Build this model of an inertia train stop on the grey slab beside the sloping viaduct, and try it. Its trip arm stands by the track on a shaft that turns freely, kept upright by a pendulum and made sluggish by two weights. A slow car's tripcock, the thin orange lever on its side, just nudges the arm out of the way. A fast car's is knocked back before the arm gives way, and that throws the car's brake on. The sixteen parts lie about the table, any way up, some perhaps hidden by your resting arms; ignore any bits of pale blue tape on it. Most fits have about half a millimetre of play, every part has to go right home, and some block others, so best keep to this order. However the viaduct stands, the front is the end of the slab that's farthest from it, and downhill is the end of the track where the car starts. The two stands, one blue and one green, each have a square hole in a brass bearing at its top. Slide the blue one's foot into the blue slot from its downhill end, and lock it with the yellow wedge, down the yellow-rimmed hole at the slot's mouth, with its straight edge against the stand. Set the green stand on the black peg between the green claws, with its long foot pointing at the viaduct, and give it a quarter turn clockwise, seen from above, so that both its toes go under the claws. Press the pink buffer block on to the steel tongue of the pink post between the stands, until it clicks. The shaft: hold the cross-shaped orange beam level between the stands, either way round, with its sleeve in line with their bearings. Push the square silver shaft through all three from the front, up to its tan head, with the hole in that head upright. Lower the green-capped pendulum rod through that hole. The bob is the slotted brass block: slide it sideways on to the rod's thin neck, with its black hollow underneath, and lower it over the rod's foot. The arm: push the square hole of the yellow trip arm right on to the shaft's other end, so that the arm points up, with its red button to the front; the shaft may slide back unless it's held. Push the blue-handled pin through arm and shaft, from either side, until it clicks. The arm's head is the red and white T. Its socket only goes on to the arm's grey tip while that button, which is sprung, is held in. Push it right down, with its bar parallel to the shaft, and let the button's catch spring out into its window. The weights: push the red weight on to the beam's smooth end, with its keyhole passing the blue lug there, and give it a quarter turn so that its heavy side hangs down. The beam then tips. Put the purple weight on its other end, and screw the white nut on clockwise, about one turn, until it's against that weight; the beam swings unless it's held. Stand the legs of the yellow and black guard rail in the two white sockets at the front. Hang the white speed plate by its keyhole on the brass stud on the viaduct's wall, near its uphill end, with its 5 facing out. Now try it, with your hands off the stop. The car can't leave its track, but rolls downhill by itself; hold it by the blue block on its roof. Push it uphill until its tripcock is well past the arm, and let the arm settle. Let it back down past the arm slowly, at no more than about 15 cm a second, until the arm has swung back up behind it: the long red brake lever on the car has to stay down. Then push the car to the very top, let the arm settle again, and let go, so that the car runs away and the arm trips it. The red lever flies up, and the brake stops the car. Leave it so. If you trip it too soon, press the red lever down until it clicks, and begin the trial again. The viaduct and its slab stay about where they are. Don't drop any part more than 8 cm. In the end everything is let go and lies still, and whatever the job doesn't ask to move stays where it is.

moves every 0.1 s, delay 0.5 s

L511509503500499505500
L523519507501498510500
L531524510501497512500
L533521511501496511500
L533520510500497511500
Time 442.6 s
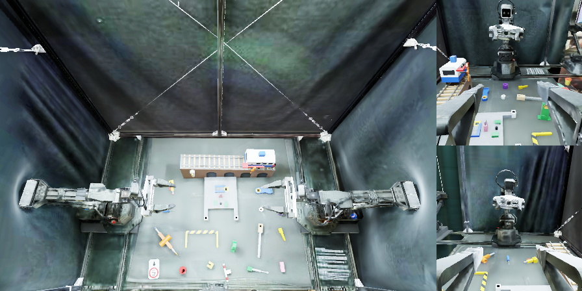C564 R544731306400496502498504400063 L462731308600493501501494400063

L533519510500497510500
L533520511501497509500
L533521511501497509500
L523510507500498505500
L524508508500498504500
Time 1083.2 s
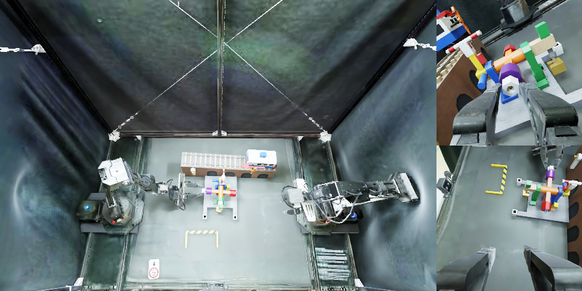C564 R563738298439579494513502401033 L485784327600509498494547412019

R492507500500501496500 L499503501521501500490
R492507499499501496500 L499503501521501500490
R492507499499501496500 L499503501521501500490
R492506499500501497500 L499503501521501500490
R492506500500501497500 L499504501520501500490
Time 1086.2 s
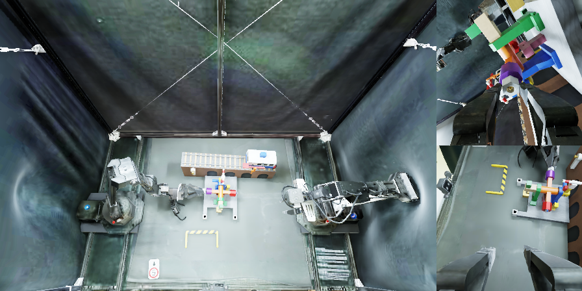C564 R563738298439579494513502401033 L485785326600508497495586551019

R492506500500501497500 L499502502
R493506500499501496500 L499502502
R492507500499501496500 L500500501499499501514
R492507500500502496500 L500498500499499501505
R492506501500502497500 L500497500499499501517
R492506500500501497500 L500498499499500500512
R492507500500501496500 L499500500499500500508
R492507500500501496500
R492506500500501497500
R493507499499501496500
R492507499499501496500 L499501501478498501500
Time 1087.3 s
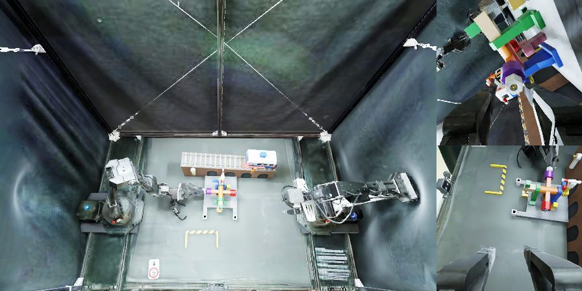C564 R563738298439579494512502401033 L485784326600509498494585552034

R492507499500501496500 L499500500459497501500
R492506500500501497500 L499500499449496502500
R492506500500501497500 L499500500448496502500
R493506499499501496500 L499500499448496502500
R492507499499501496500 L499501498448496502500
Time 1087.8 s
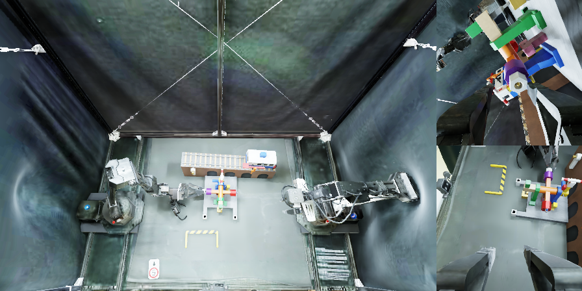C564 R563738298439579494512502401033 L485784326600508498494588548038

R492507500500501496500 L499500498448496502500
R492506500500501497500 L498501499447496503500
R492506500500501497500 L498500499448496503500
R492507500500500496500 L499500499448496502500
R492507500500500496500 L499500501448495502500
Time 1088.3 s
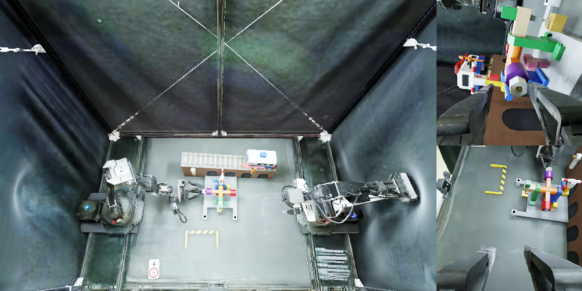C564 R563738298439579494512502401033 L486784327600508498492595469038

R492507500499501496500 L499500503448495502500
R492506500499501497500 L498500504468496502500
R493506501500501496500 L499499505489498501500
R492507501500501496500 L500498504
R492507501500501496500 L500499504
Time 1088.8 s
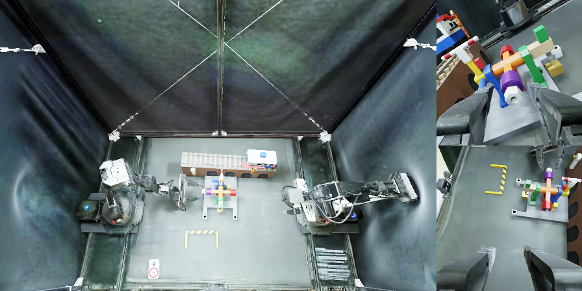C564 R563738298439579494513502401033 L486784326600508497495537407038

R492506501500502497500 L500499504
R492506501500502497500 L500499504
R492507500500501496500 L500499504
R492507500500501496500 L500499504
R492507499500501496500 L500499504
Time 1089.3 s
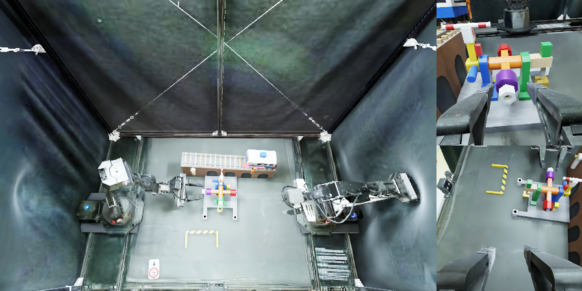C564 R563738298439579493513501401033 L485784326600509497497501400038

R492506499500501497500 L500499504
R493506499499500497500 L500499503
R492506499499500497500 L500499503
R492507500499501496500 L500499503
R492507501500502496500 L500499503
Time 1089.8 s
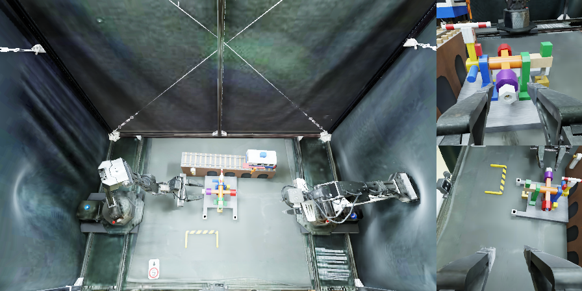C564 R563738298439579494512502401033 L485784326600509497497501400038

R492507501500501496500 L500499502
R493506501500501496500 L500500502
R492506500500501497500 L500499502
R492506500500501497500 L500499502
R492507500500501496500 L500499502
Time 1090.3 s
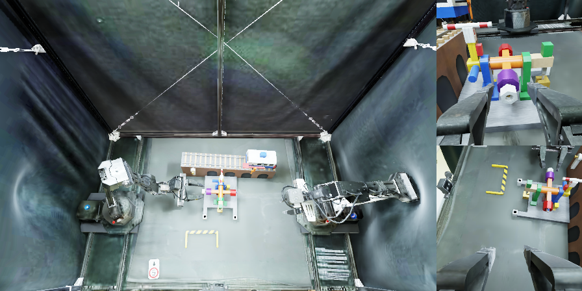C564 R563738298439579493513502401033 L485784326600509498498501400038

R492507500500501496500 L500499502
R492506500499501497500 L500499502
R492506500499501497500 L499501503496499498500
R492507500500501496500 L498505503492499497500
R492507500500501496500 L498508503490499496500
R492507500500501496500 L498510502489500496500
R493506500500501496500 L498507501493500497500
R493506500500501497500 L499504500497500498500
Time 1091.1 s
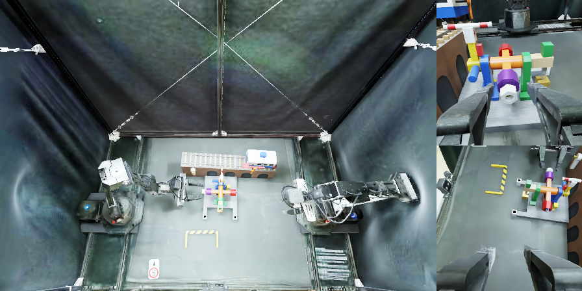C564 R563738298439579493513502401033 L485784326600508498498500400038

R492506500500501497500 L499503499
R492507499499501496500 L499503500
R492507499499501496500 L499503500
R492507499499501496500 L499502500
R492506500500501497500 L499502500
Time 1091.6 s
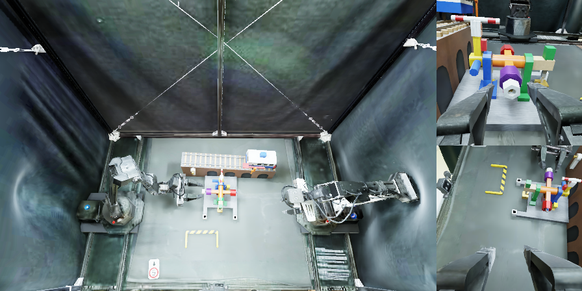C564 R563738298439579494513502401033 L485786327600502498498488401038

R492506500500501497500 L499503500
R494505500 L499503500
R495503500 L499503500
R495503500 L499503500
R495504500 L499503500
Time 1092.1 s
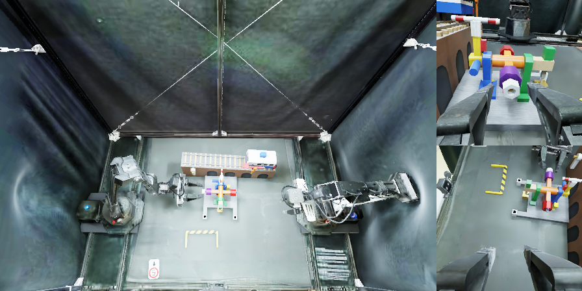C564 R562739298439579494513502401033 L484786327600501498498488401038

R495504500
R495503500
R495504500
R495504500
R495503500
R495504500
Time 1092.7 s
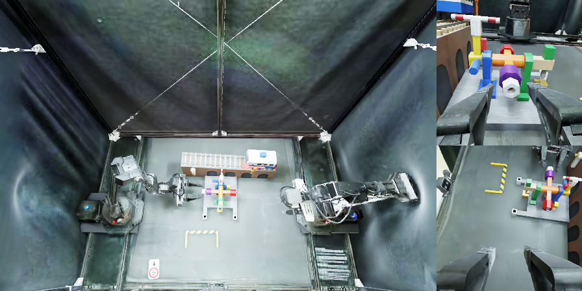C564 R562739298440579494513502401033 L484786327600502498498487401038

R495503500
R495504500 L500500500500500501470
R495504500 L500500500500500501470
R495504500 L500500500500500500483
R495504500 L500498500500500500490
R495503500 L500498500500500500490
R496502500 L500499500500500500490
R497501500 L500498500
R498500500
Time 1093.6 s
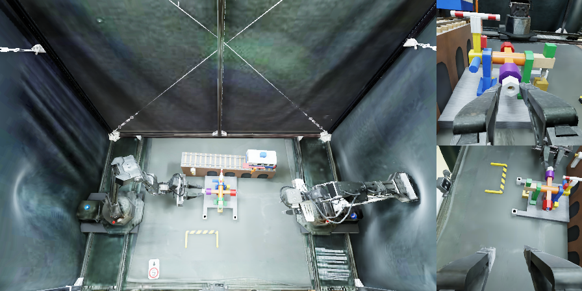C564 R562739298440579494513502401033 L484787327600503498498487401019

hold
hold
R498499500
hold
L500498500
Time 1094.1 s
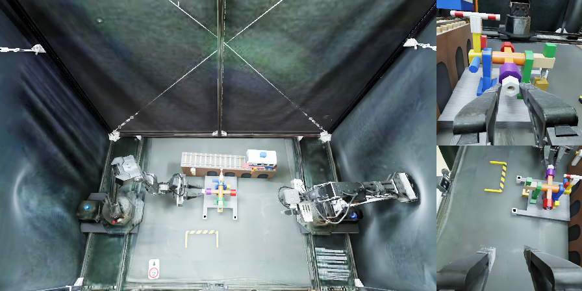C564 R561740298441580494512502401033 L484787327600503498498487401019

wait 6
L500500500508500500490
L501500500516500499490
L501500499521501499490
L502500499522501499490
L502500499521501499490
L502500499521500499490
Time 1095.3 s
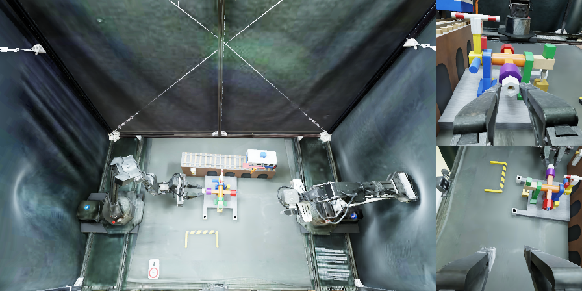C564 R561740298441581494512501401033 L484787327600502498498489401019

L502501499522500499490
L502501499522500499490
L502501500521500499490
L502501500521500499490
L502502500521500499490
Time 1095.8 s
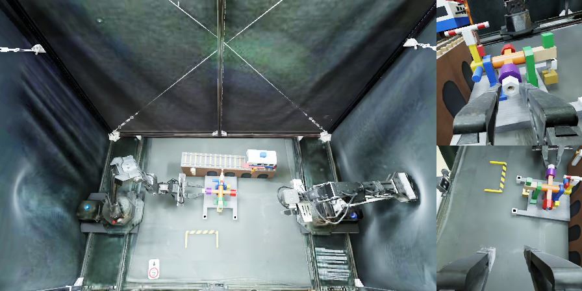C564 R561740298441580494512501401033 L485786327600502497497520402019

L501502500521500499490
L502502500521500499490
L502502500521500499490
L502503500521500500490
L502502499521500500490
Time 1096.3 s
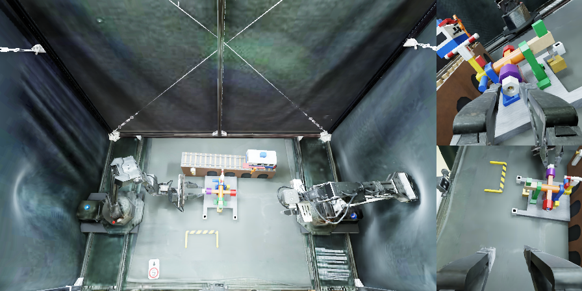C564 R561740298441581494512501401033 L485786327600502497496553415019

L502503500521500500490
L502503500521500499490
L502503500520500499490
L502502500520500499490
L502502500521500499490
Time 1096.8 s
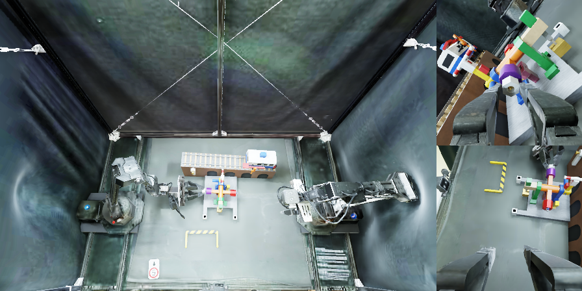C564 R561740298441581494512501401033 L485785327600502497497579439019

L502502500521500499490
L502502499520500499490
L502503499520501499490
L502503500520501499490
L502503499521501500490
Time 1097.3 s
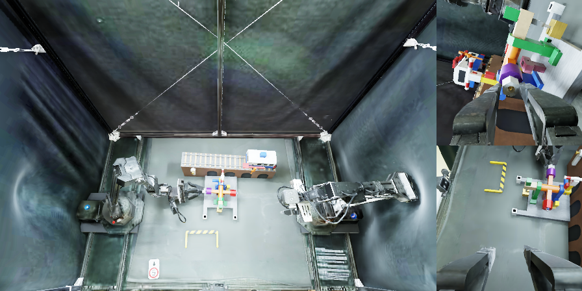C564 R561740298441581494512501401033 L485786327600502497497594467019

L502502500521500499490
L502502500520500499490
L502502500520501499490
L502502500521501499490
L502502500513500500490
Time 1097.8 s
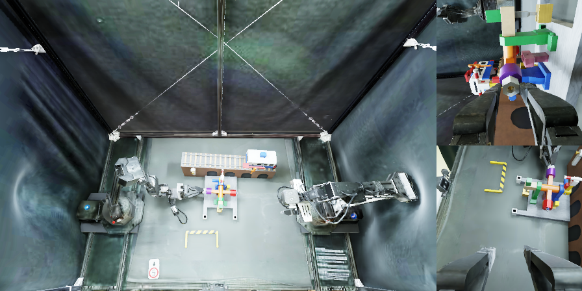C564 R561740298441581494512501401033 L485786326600502497498600504019

L502501501505500500490
hold
hold
hold
hold
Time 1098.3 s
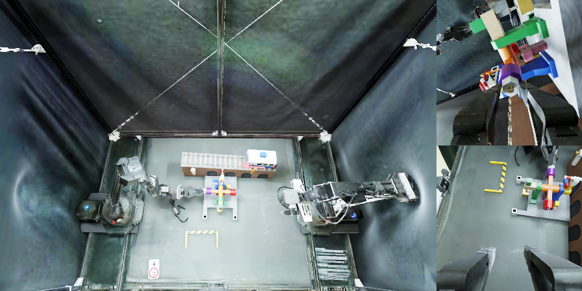C564 R561740298441580494512501401033 L485786326600503497499593537019

hold
L501500500500500499521
L501501500500500499521
L500501499499500500514
L499502499
L499502499
L499502498
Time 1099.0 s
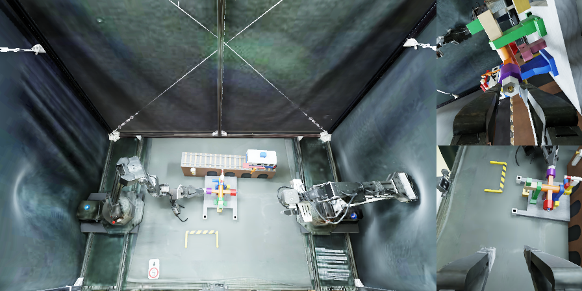C564 R561740298441580494512501401033 L485786326600503497499592539021

hold
L499501499479500501500
L499501498459499502500
L499501498449499502500
L499500497448499502500
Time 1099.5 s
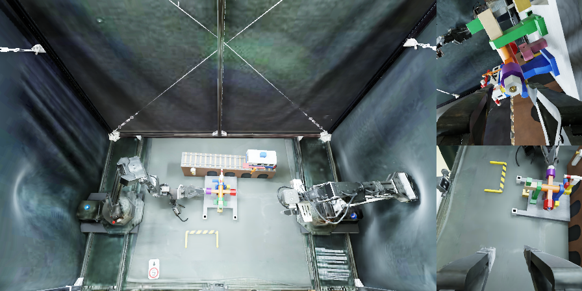C564 R561740298441580494512501401033 L486786326600502497499592540038

L498500497447500502500
L498500496446500502500
L498500496447500502500
L498500497447500503500
L498500497447499503500
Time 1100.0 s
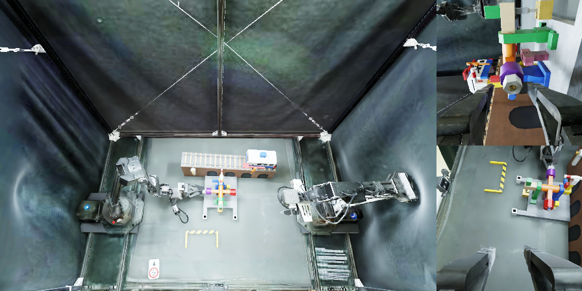C564 R561740298441580494512501401033 L486786328600502498498600491038

L498500499447499503500
L497500499448499502500
L498500500448499502500
L498500500468499501500
L499500499488500501500
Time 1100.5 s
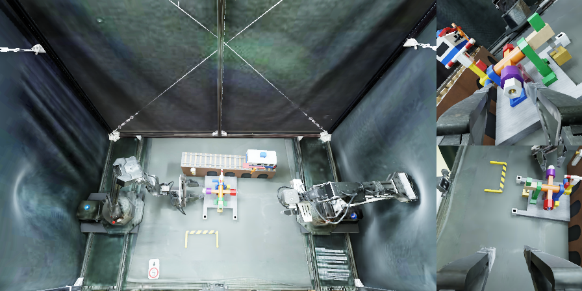C564 R561740298441580494512501401033 L486786327600502498497556417038

hold
hold
hold
hold
hold
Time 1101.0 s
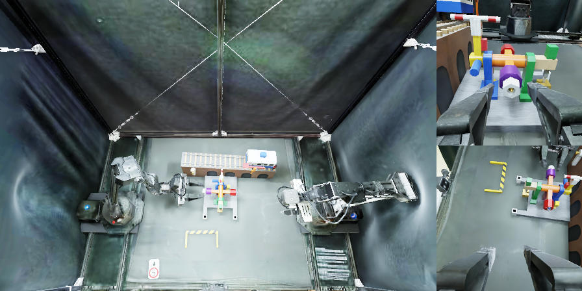C564 R561740298441580494512501401033 L486787328600502498499490401038

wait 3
L498500500497500500500
L496500501495500500500
L496500501496500500500
L497500501
L497501500
L498501500
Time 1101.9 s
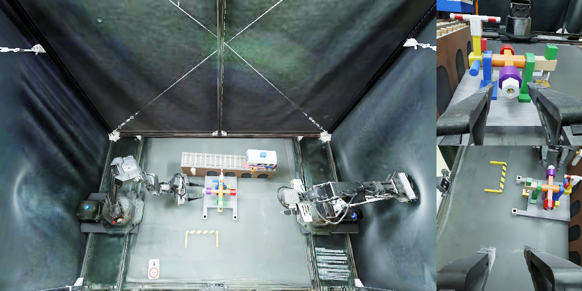C564 R561740298441580494512501401033 L486787327600502498498488401038

L498501500
L498501499
L498501499
L498501499
L498501500
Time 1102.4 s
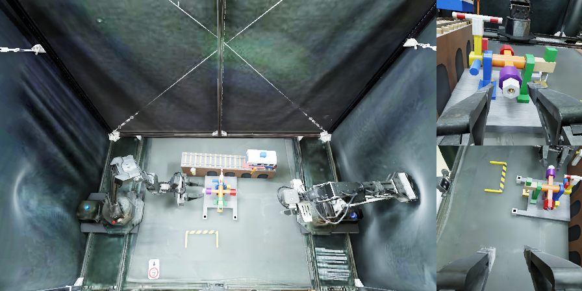C564 R561740298441580494512501401033 L485786328600502497498484401038

L498501500
L498501500
L498501500
L498501500
L498501500
L498501499
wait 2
L500500500500500500470
L500500500500500500470
L499501500500500500483
L500501500500500500490
L500501501500499500490
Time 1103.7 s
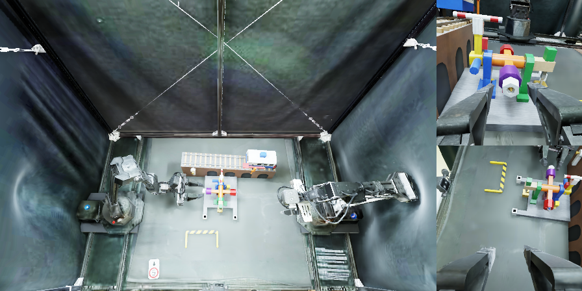C564 R561740298441580494512501401033 L485786328600502498498484401038

L499501500500499501490
L500502500
hold
hold
hold
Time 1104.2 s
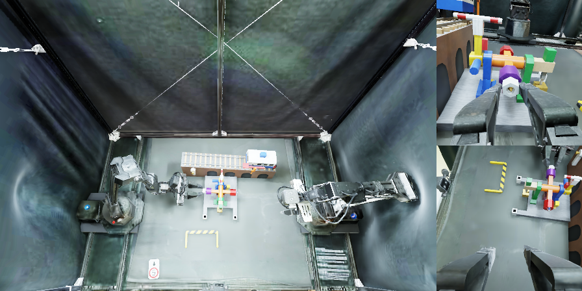C564 R561740298441580494512501401033 L485786328600502498498483401019

hold
hold
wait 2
L500499499509501499490
L501499499517501499490
L501499499522501499490
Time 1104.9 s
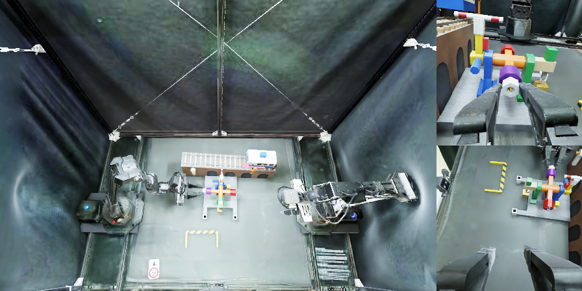C564 R561740298441580494512501401033 L485786328600502498499483401019

L501499499522500499490
L501499500522500499490
L501498500523500498490
L501498500523500498490
L501499500522500498490
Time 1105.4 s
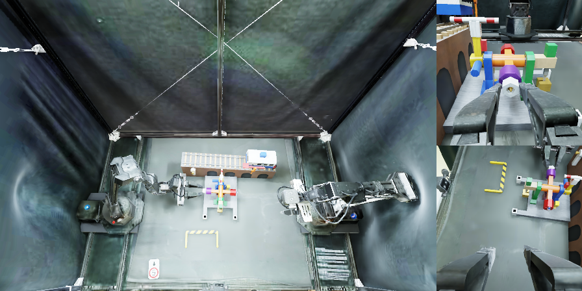C564 R561740298441580494512501401033 L485786328600502498498493400019

L501500500522500499490
L501501500522500499490
L501502500521500500490
L502502500521500499490
L501503500522500499490
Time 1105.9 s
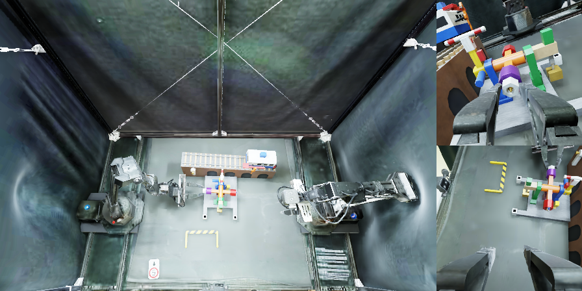C564 R561740298441580494512501401033 L485786327600502498498533406019

L501502500522500499490
L501502500521500499490
L501502500521501499490
L501502500522500499490
L502502500522500499490
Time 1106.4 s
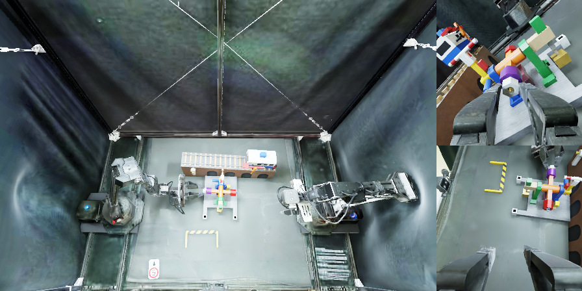C564 R561740298441580494512501401033 L485785327600501498498565424019

L502502500521500499490
L502502500521501499490
L502502500521501499490
L502502501521501499490
L502502501521500499490
